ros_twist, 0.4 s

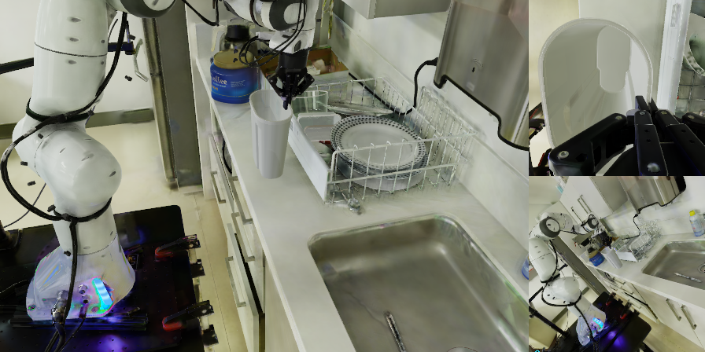R 521 322 234, -9 0 -100, 100 0 -9, 4. Camera 157 -775 848, 21 77 -60, 96 -26 0

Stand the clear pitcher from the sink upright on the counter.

twist: {linear: {x: 0.000, y: 0.231, z: -0.022}, angular: {x: 0.00, y: 0.00, z: 0.00}}
gripper: {position: 0.000}
